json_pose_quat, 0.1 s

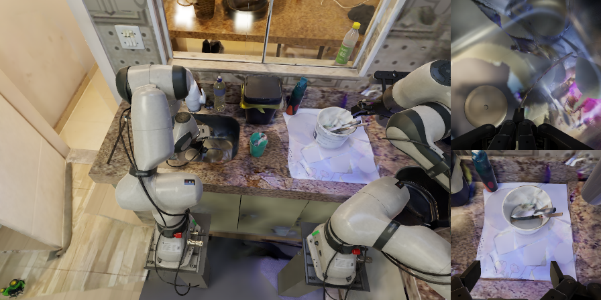R 344 -365 565, 45 1 -89, 1 -100 0, 89. L 466 294 90, 18 -11 -98, -52 -86 0, 2. Camera -316 74 1241, 57 6 -82, 9 -100 -1
{"right": {"position": [0.344, -0.365, 0.565], "rotation": [0.002, -0.973, -0.003, -0.231], "gripper": 0.089}, "left": {"position": [0.466, 0.294, 0.090], "rotation": [0.029, 0.958, -0.267, 0.101], "gripper": 0.002}}

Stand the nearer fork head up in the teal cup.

{"left": {"position": [0.465, 0.294, 0.089], "rotation": [0.029, 0.959, -0.263, 0.101], "gripper": 0.000}}
